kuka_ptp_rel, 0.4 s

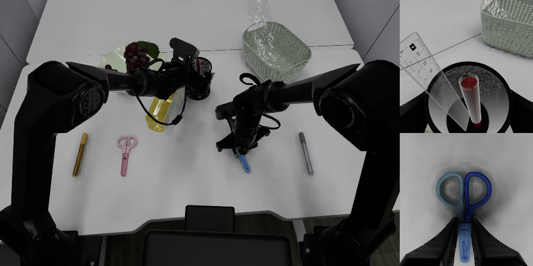R joints 37 115 -56 0 38 14, 259 -122 13, 1 0 -100, 35 -94 1, 16. L joints -33 128 -79 -2 -15 3, 495 -7 89, 73 -46 -51, -54 -84 -1, 80. Camera -114 -1 697, 54 -1 -84, -1 -100 1

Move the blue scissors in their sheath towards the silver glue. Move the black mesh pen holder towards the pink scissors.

R: PTP_REL {A1 -0.09, A2 -4.28, A3 -2.09, A4 -0.05, A5 6.36, A6 -0.03}
R: GRIP(0.0)
L: PTP_REL {A1 -0.14, A2 -2.01, A3 -0.43, A4 -0.97, A5 2.65, A6 0.94}
L: GRIP(39.8)
